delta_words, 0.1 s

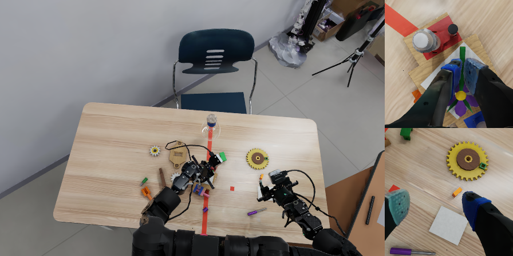R 307 1074 298, -25 66 71, 92 -7 39, 49. L 91 1192 363, 43 87 24, 52 -2 -86, 4. Camera 1249, 1 90 44, 100 -1 0

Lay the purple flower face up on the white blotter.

R right 15 down 14 away 1 tipnear 8 cw 11 tipleft 1 open 1 L right 4 down 7 away 3 tipnear 1 ccw 1 tipleft 1 close 4
